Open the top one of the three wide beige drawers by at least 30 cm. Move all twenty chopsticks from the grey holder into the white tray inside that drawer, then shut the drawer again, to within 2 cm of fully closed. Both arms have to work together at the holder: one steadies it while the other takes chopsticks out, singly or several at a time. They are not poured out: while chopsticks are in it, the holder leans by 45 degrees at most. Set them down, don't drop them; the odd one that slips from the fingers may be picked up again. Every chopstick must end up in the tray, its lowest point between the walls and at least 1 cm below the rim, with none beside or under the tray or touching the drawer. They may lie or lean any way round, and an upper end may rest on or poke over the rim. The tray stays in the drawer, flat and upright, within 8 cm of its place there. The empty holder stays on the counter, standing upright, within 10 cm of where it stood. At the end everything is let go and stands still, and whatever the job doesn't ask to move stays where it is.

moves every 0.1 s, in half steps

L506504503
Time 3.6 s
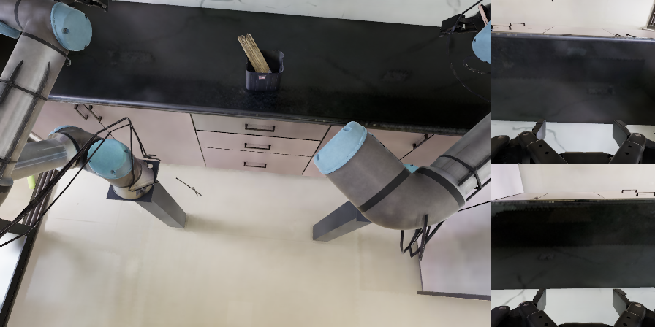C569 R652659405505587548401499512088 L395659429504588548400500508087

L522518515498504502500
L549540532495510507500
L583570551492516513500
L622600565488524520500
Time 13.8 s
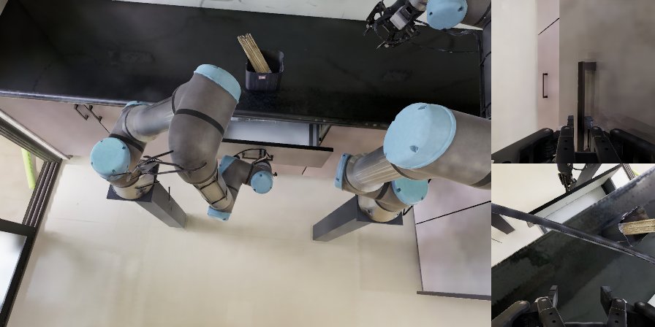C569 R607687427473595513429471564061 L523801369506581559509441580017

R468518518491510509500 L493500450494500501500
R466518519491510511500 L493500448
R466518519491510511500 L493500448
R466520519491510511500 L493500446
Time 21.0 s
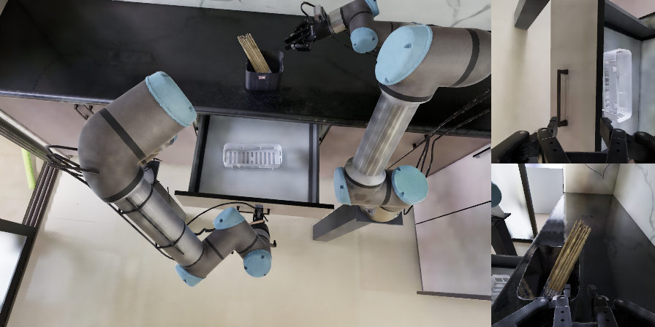C569 R545724458420559503503498600026 L516771303506582557509442581060

R492504503498502502500 L499488496
R493504505 L499488496
R493504505 L500488498
R494504503498502502500 L500488498
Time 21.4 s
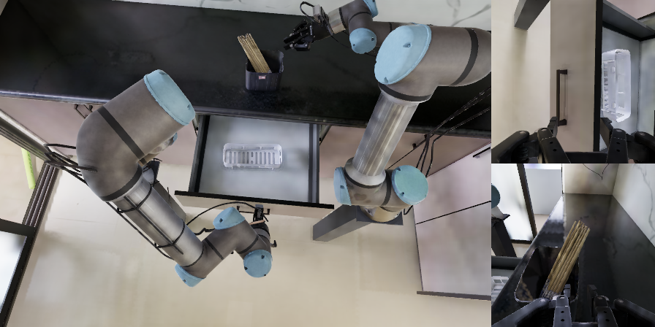C569 R544724458419559504503498600026 L516770302506582557509442581060

R494504503 L500490498
R494504503 L500490498
R494506503498502502500 L500490498
R492506503 L499490496
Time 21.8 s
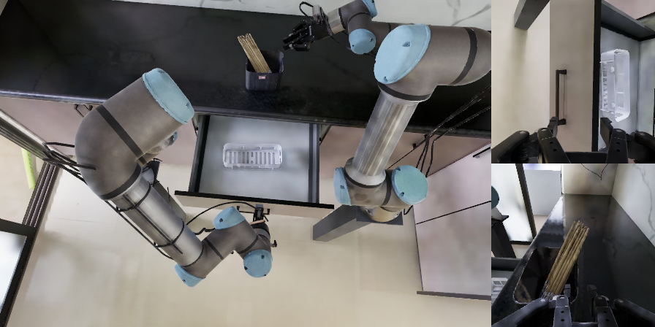C569 R544725459419559504504499600026 L516769302506582557509442581060

R492504503498502502500 L499490496
R494504501 L499490496
R496504501 L500492498
L500494498
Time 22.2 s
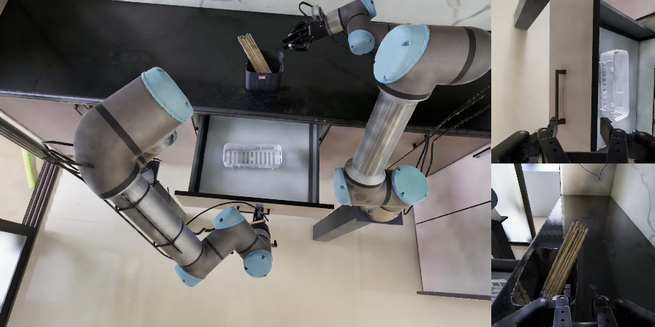C569 R543725459419558504505499600026 L516768302506582557509442581060

L500496498
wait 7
L499500504500502502500
L498496518505506505500
L497490541510512511500
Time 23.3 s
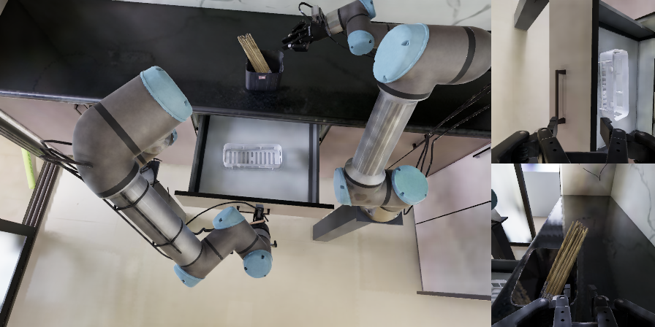C569 R543725459418558504505500600026 L516767302506582557509442581060

L495484569518520518500
L493476600525528525500
L490466624532536532500
L487458647538542541500
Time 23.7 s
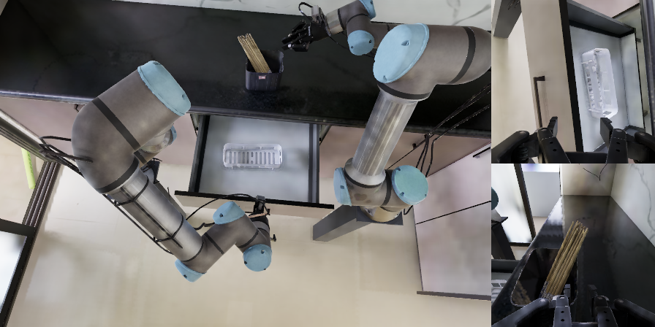C569 R543725459418558504505500600026 L515765310505578563521438575060

L484448666543546551500
L480440680546550560500
L475432689550552570500
L469426694551554580500
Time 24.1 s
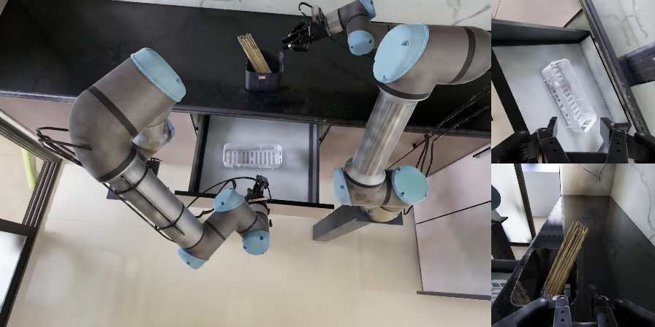C569 R543725459418558504505500600026 L513758333503564577552433553060

L465420696552556588500
L461416693553554594500
L458412687551552598500
L457412677548550603500
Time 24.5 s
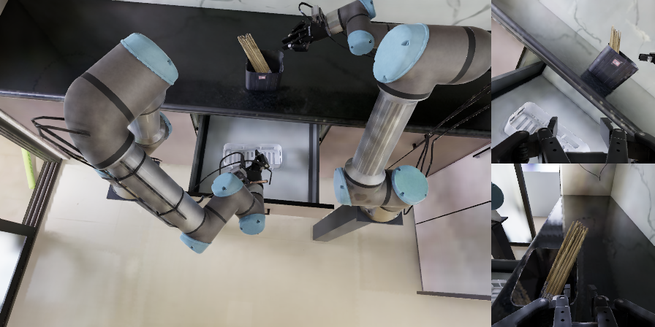C569 R543726459418558504505500600026 L509748356501547588583451525060

L458414667546546605500
L458418655542542605500
L460424640540538602500
L462432626537534598500
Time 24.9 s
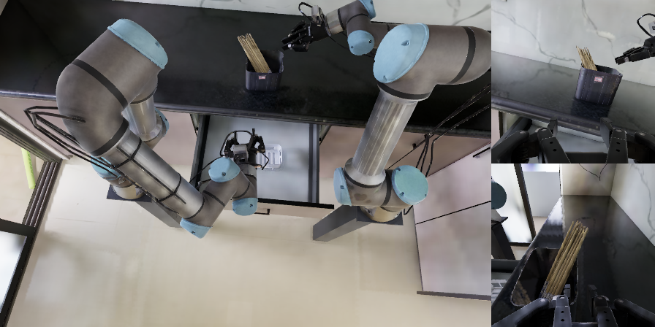C569 R543726459418558504505500600026 L504738375502530595599488502060

L464440610532528591500
L468448595529524581500
L472456578524520572500
L478466561518514558500
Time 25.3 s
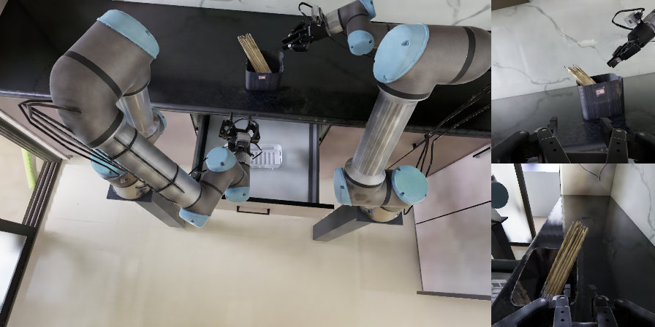C569 R543726459418558504505500600026 L500731387504519598597523492060

L484476545514510543500
L490486530508506527500
L494492517506504515500
L495496511503502508500
